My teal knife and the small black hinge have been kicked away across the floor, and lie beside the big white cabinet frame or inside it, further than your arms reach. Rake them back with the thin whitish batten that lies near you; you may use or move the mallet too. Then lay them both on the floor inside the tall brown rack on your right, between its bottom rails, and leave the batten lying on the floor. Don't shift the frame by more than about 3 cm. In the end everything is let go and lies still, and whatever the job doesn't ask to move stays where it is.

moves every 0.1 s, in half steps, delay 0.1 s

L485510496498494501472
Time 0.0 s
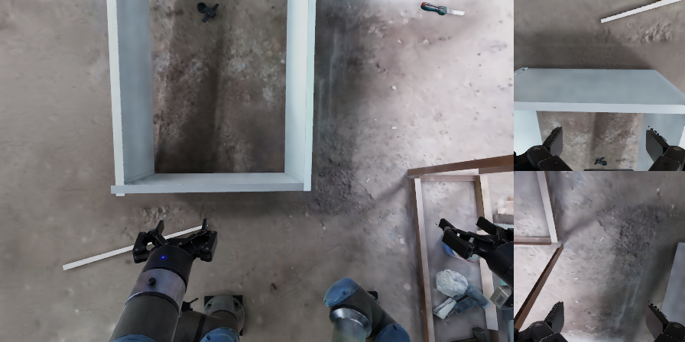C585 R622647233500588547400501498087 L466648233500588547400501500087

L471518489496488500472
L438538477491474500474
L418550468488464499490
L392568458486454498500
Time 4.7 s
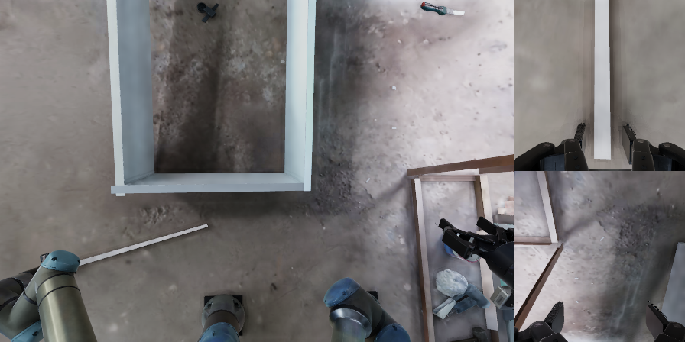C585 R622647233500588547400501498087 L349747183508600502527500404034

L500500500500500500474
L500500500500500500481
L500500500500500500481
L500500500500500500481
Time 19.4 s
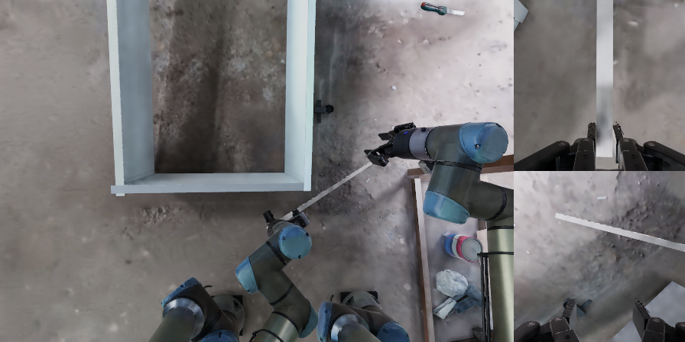C585 R594692286484598514433500426063 L524736218496600498552501415019

R438602617491448484500 L497550499
R438602617491448484500 L497538499
R437602615493448484500 L499518498
R437604615493448484500 L500510500
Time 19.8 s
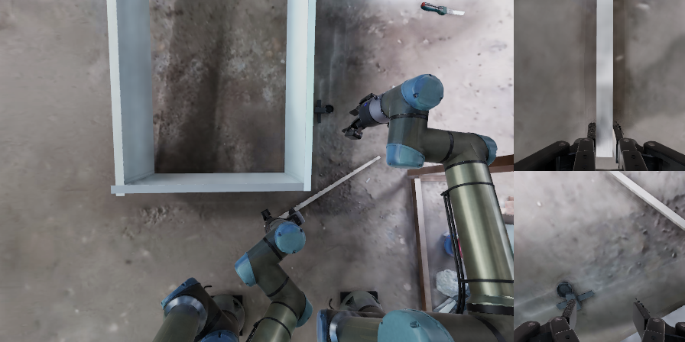C585 R583710307491599504461500408063 L524746218496600498551500414019

R444600601495454485500
R452594589496460486500
R472576550499476492500
R483560527498486496500
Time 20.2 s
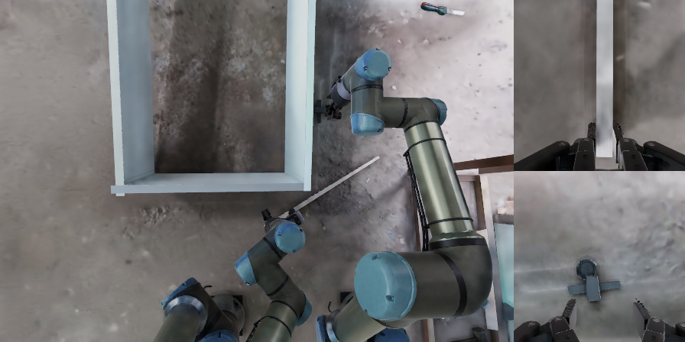C585 R574727324499600500487500401063 L524746218496600498551500414019

R497532503
R496516502
hold
hold
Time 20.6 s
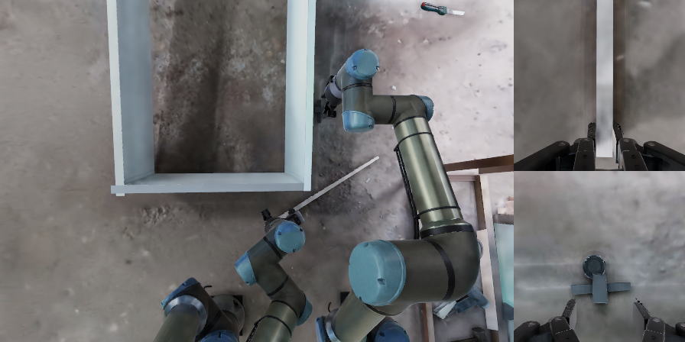C585 R572732326500600499491499400063 L524746218495600498551500414019

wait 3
R503516503 L500500500500502500517
R507532506 L500500500500502500517
R507554506503500501500 L500500500500502500517
R508568503 L500498500500500500509
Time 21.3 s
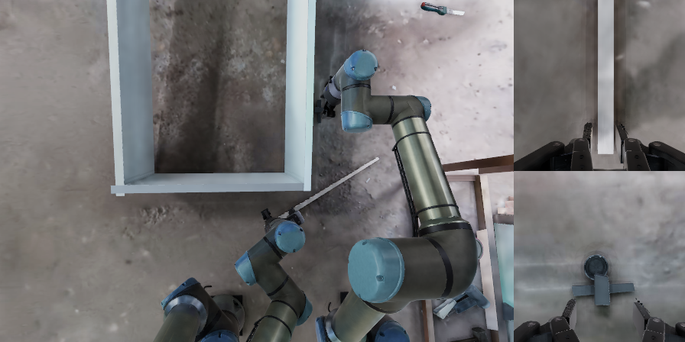C585 R573736327500600500491500400063 L524746218495600497551500414032

R504562500 L497480499
R502548499 L497464499
R501530497 L471440499
R501524497 L447430499
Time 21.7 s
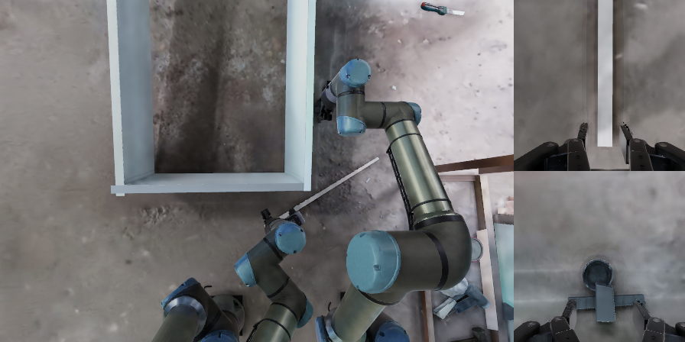C585 R573745328500600501491501400063 L523742217495600497551500414036

R502512499 L401426498
R502506499 L378434495501500497500
L355440494
L354442492
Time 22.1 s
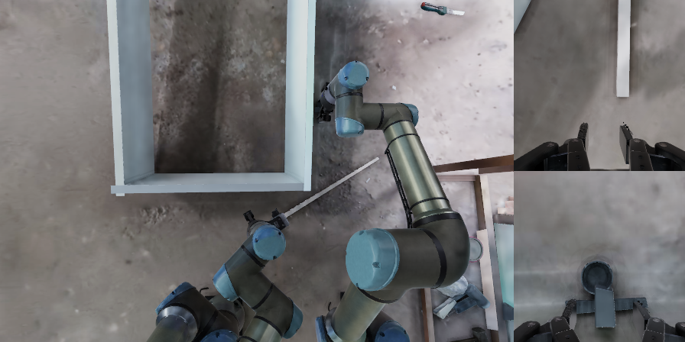C585 R573747327500600501491501400063 L506730217496600497551500414036

L355440489501500497500
L355436489
L357436489
L357436489501502497500
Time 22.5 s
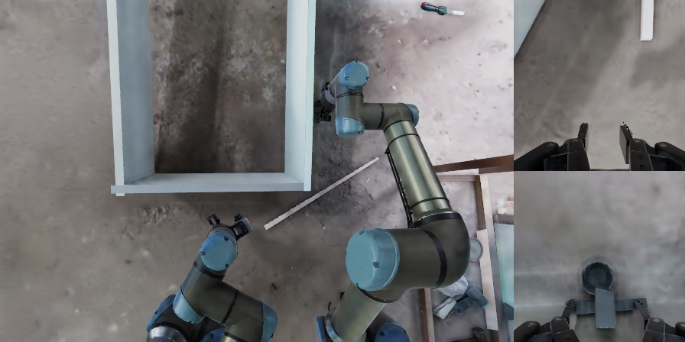C585 R573747327500600501491501400063 L483721215497600498551499414036

L357436489
L356436487
L358436486501500497500
L356438485
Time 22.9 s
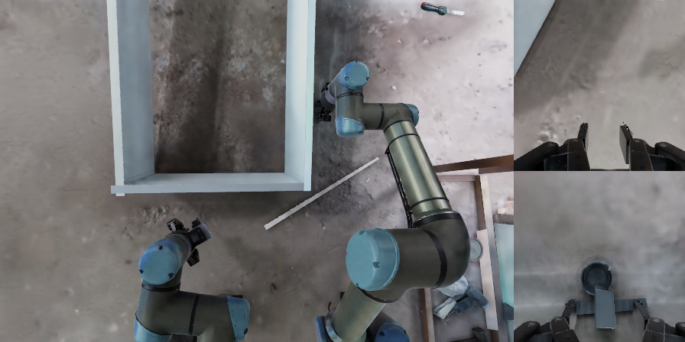C585 R573747327500600501491501400063 L454708213499600498550499414036

L371444485
L387450486502500499500
L422466491
L443476495
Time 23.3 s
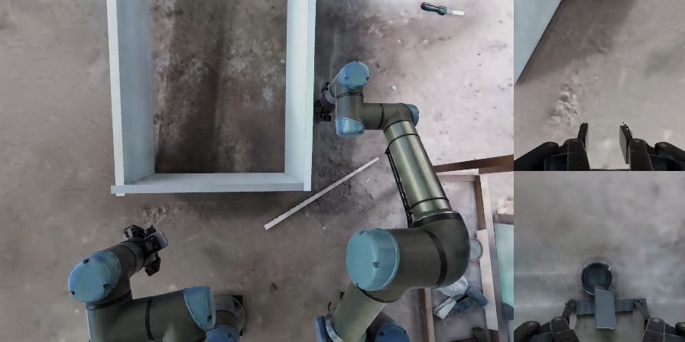C585 R573747327500600501491501400063 L433699211500600499551499414036

L475490498
L488494499
hold
hold
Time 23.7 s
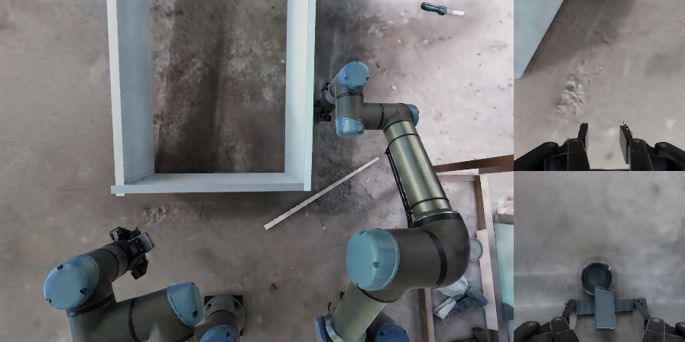C585 R573747327500600501491501400063 L426696210500600499551499414036

R500500500500500500460
R500500500500500500460
R500500500500500500460
R500500500500500500460
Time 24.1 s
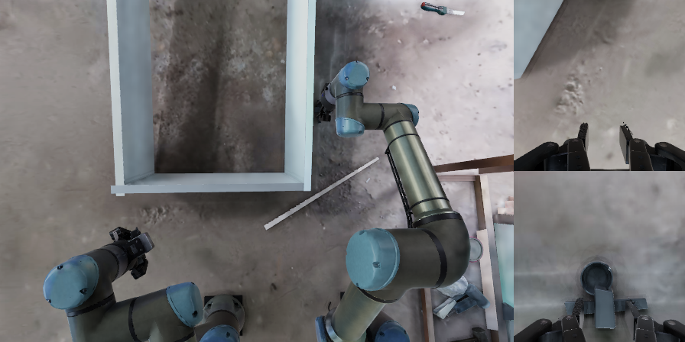C585 R573747327500600501491501400039 L426696210500600499551499414036

R500500500500500500468
R500500500500500500476
R500500500500500500477
R500500500500500500478
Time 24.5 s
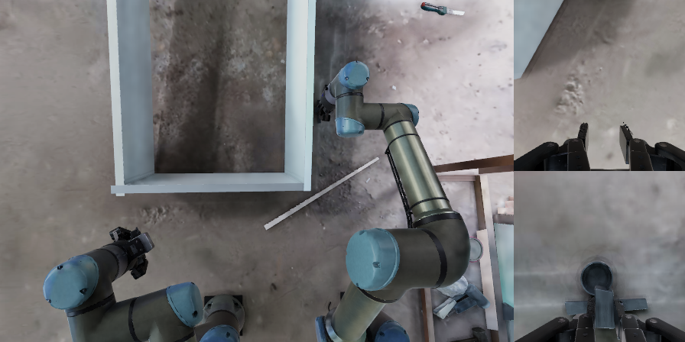C585 R573747327500600501491501400022 L426696210500600499551499414036

R500500500500500500478
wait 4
R501482497
R503464497
R519442470501498497490
R538434446
R564440406503496497490
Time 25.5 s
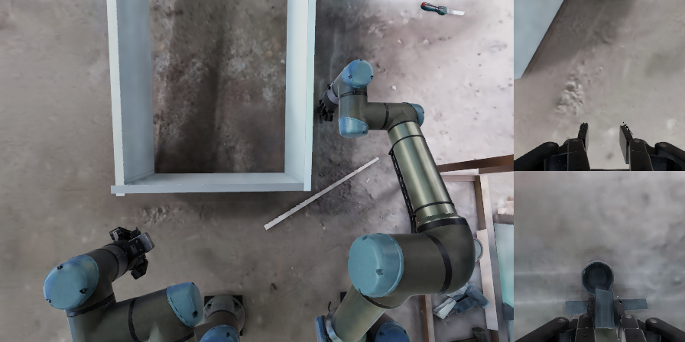C585 R575742324500600500491500400022 L426696210500600499551499414036

R578450389505496496490
R588464372507494495490
R590466371507494495490
R590474371507494495490
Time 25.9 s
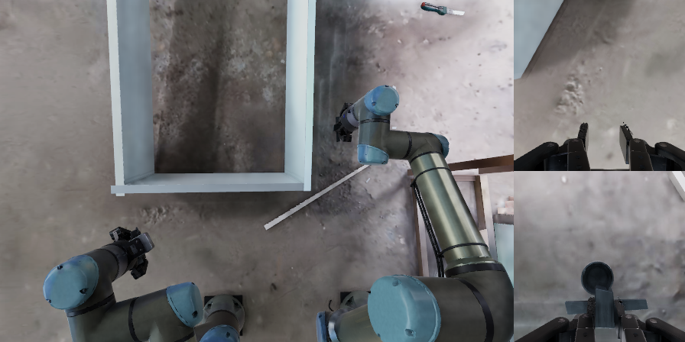C585 R589734304502600503494503400022 L426696210500600499551499414036

R590478371507494495490
R590484371507494495490
R591486370507494495490
R594488371507492495490
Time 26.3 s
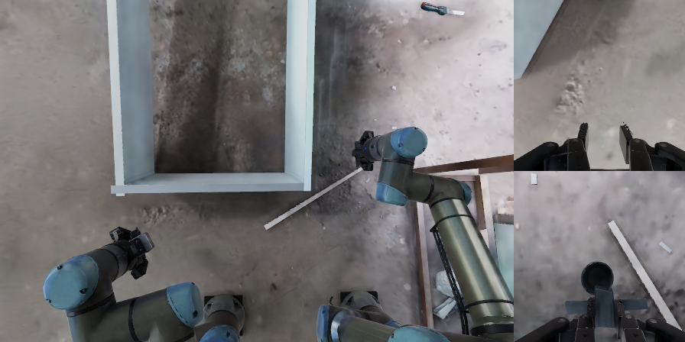C585 R605731280505600506498506400022 L426696210500600499551499414036

R597490372505492496490
R604490378505492498490
R608490383504492498490
R620490395504488498490
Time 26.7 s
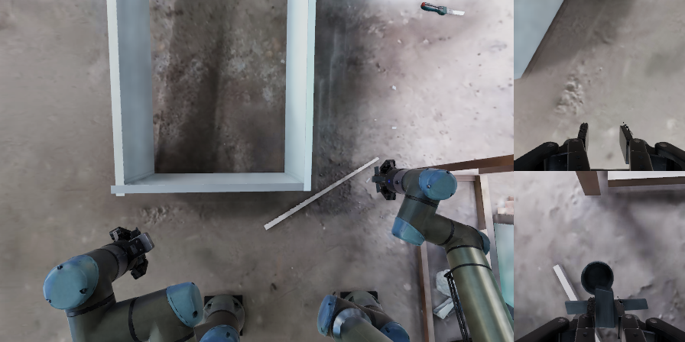C585 R620729260507599509503509400022 L426696210500600499551499414036

R625490401502486499490
R637492420501486502490
R643492433499486503490
R652494459495484502490
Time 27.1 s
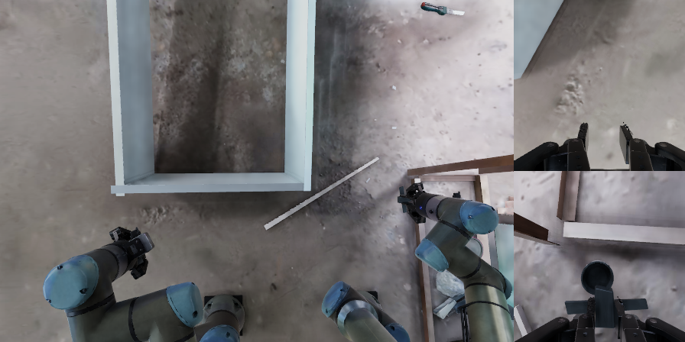C585 R645728240505599511511510401022 L426696210500600499551499414036

R657494475495482502490
R662496496493480503490
R661496503493482503490
R660498517491482504490
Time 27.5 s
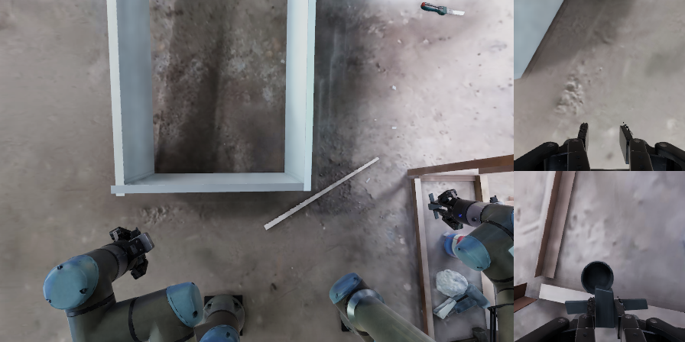C585 R670727235503600508521507402022 L426696210500600499551499414036

R659500519490484502490
R641512523490484502490
R623522522492488501490
R574534513496492502490
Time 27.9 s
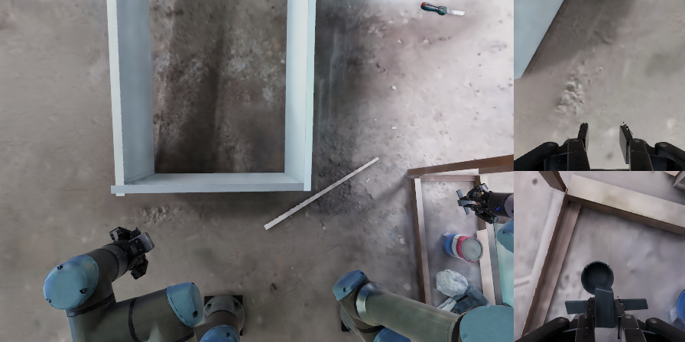C585 R700728239500600502532502405022 L426696210500600499551499414036

R538540507
R504528500
R503512501
hold
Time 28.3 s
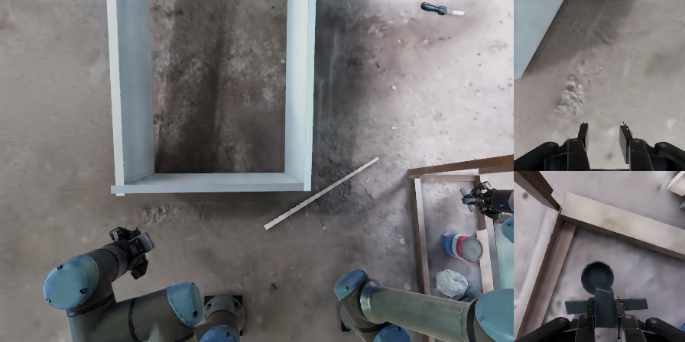C585 R707734241500600501534501406022 L426696210500600499551499414036

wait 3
R503518501
R503536501
R503554501
R500554500
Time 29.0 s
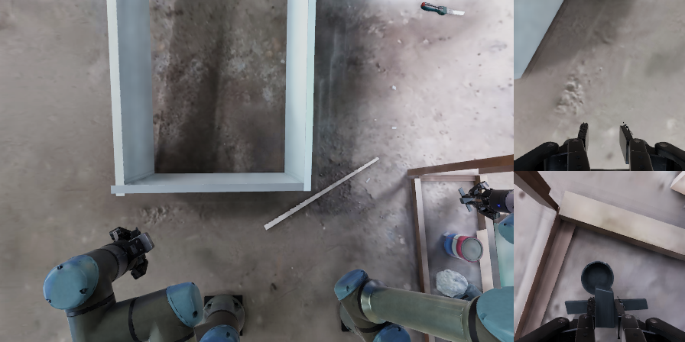C585 R708737241500600501534501406022 L426696210500600499551499414036

R500542500
R497530499
R497516499
R497510499
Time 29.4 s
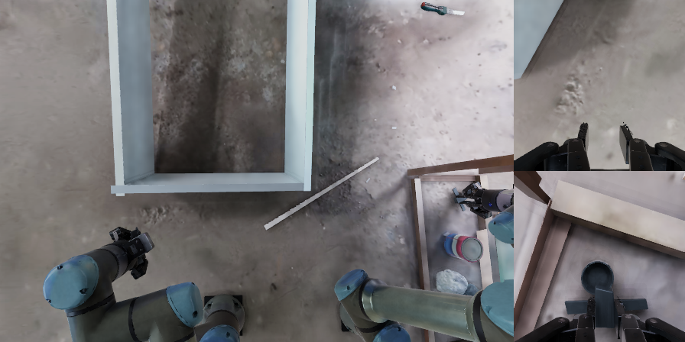C585 R708744241500600501534501406022 L426696210500600499551499414036

hold
hold
hold
R500502500498500501517
R500500500498500501517
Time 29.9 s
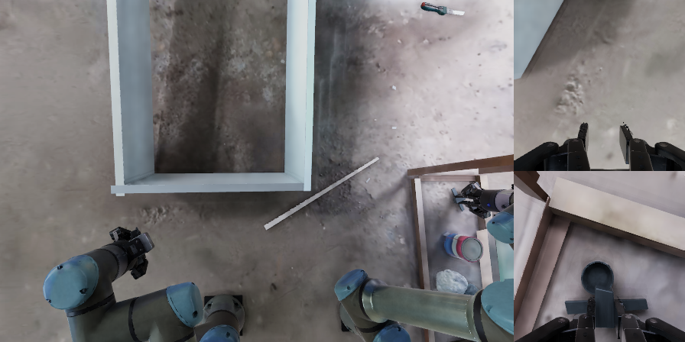C585 R708744241500600501534501406022 L426696210500600499551499414036

R500500500498500501517
R500498500500500500511
R498478501
R496460500
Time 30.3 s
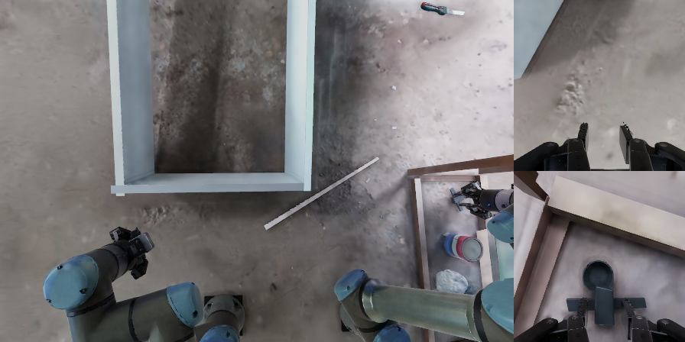C585 R708744241499600500534500406039 L426696210500600499551499414036

R462444493
R428444486500498500500
R378454477499496498500
R356466471499494498500
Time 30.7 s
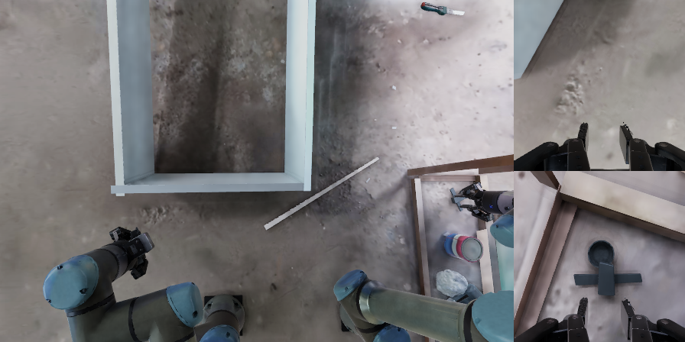C585 R699736239499600500535500406039 L426696210500600499551499414036

R340478470499494498500
R341482472500494500500
R339486477
R335488479499496498500
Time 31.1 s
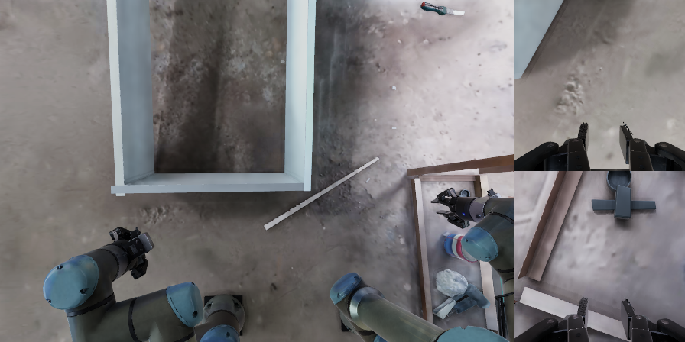C585 R672732234500600500538500408039 L426696210500600499551499414036

R335490483499496498500
R336494485499494498500
R337494487
R334494486499496498500
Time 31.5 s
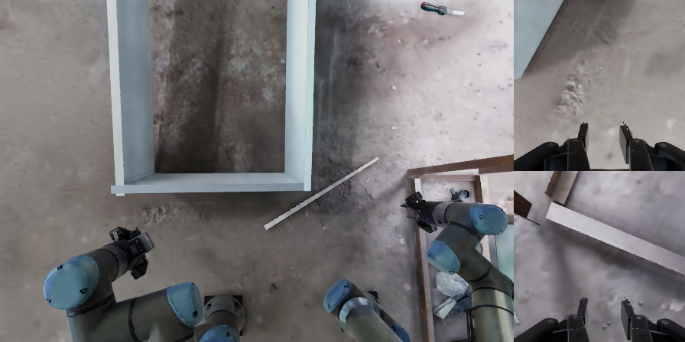C585 R642730231501600500541499409039 L426696210500600499551499414036

R333494484
R335496483499494498500
R335496483
R337494482499494498500
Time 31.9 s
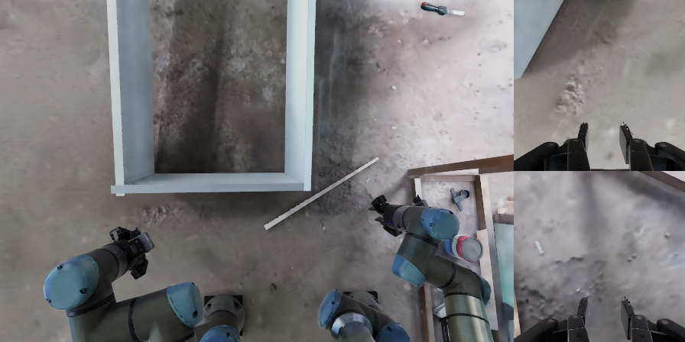C585 R612730228502600499543499410039 L426696210500600499551499414036

R334496481
R336496480499496498500
R334496481500496500500
R336494480
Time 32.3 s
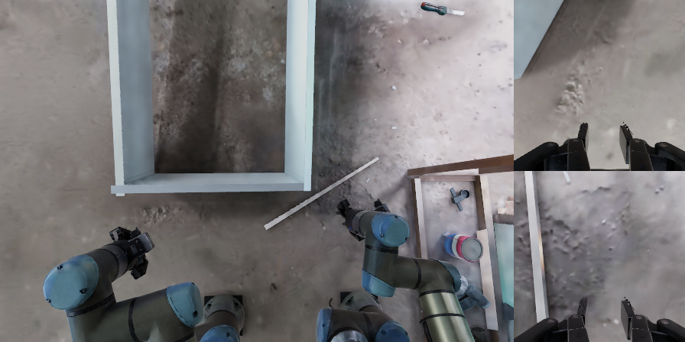C585 R582729225502600499545498411039 L426696210500600499551499414036

R336494480502496499500
R336494480502496499500
R335494479502494499500
R337496478
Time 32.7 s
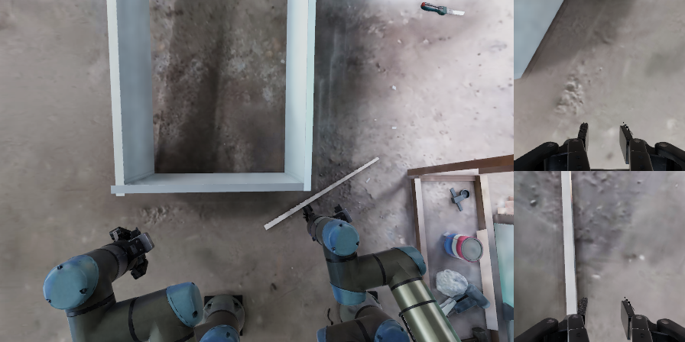C585 R553728221503600500548499412039 L426696210500600499551499414036

R351502480502496499500
R367512482
R416524489
R456534493
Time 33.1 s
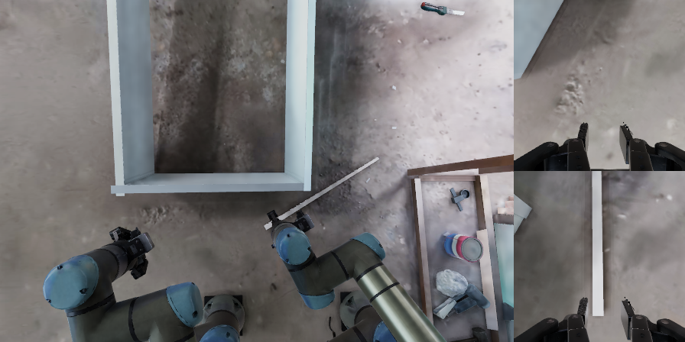C585 R527729218503600501550500413039 L426696210500600499551499414036

R491526500
R497514499
hold
hold
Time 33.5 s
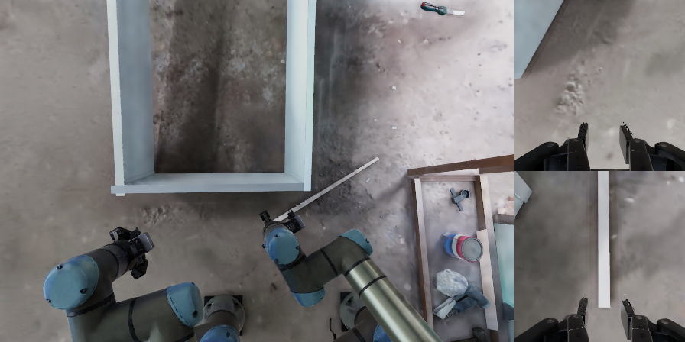C585 R524733218503600501550500413039 L426696210500600499551499414036

R504516500499498498521
R506530499499496498521
R506552499501496497521
R504562500502498499508
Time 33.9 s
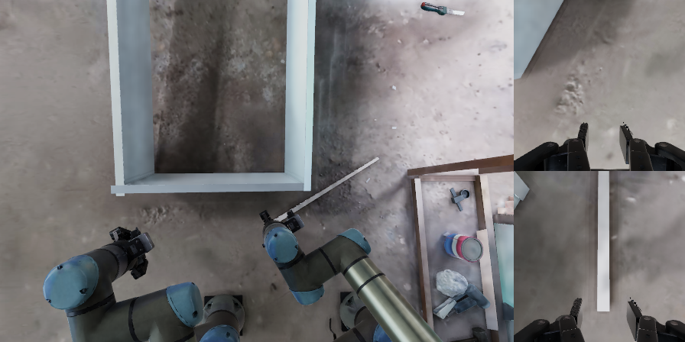C585 R524736218503600501551499414055 L426696210500600499551499414036

R503558501
R502544499
R500528500
R502522499
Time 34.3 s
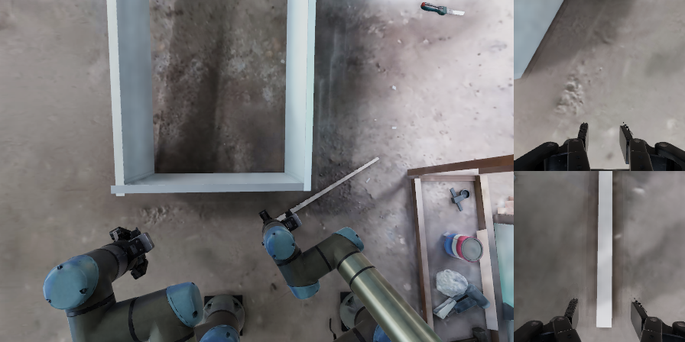C585 R525745218504600502551500414059 L426696210500600499551499414036

R500512500
R502506499
hold
hold
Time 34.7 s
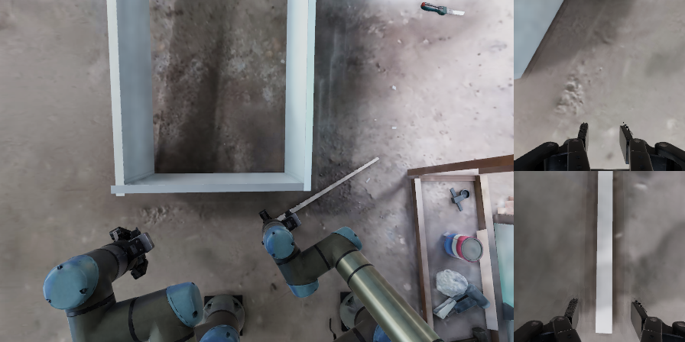C585 R525747217504600502551500414059 L426696210500600499551499414036

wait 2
R500500500500500500460
R500500500500500500460
R500500500500500500460
R500500500500500500460
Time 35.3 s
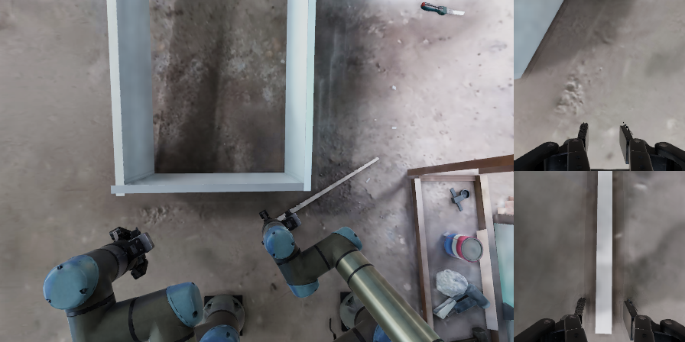C585 R525747217504600502551500414035 L426696210500600499551499414036

R500500500500500500472
R500500500500500500480
R500500500500500500480
R500500500500500500480
